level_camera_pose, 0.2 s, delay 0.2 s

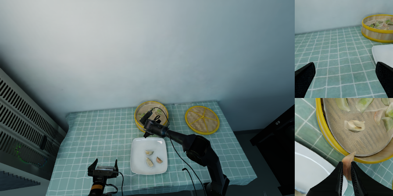R 16 850 455, 9 91 40, 71 -35 62, 13. L -245 801 237, 1 34 94, 100 9 -4, 99. Camera 953, -2 75 66, 100 3 0
R504712364509591540571465562013 L439700309501534594600509496099

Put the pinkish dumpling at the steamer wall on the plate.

R494711348504590544572467562006
